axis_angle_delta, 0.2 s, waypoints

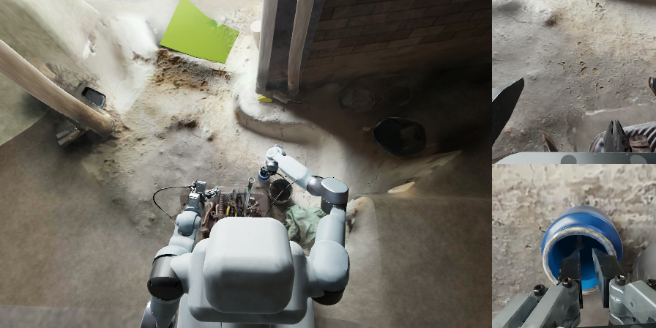R 515 -86 62, 4 11 -99, -34 -93 -11, 13. L 411 214 231, 79 -11 -60, -15 -99 -1, 101. Camera 27 7 1533, 35 1 -94, 4 -100 0

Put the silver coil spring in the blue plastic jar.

right position: -0.1 0.0 5.4; rotation: 0.83 -0.42 0.37 0.8; gripper: 1.2
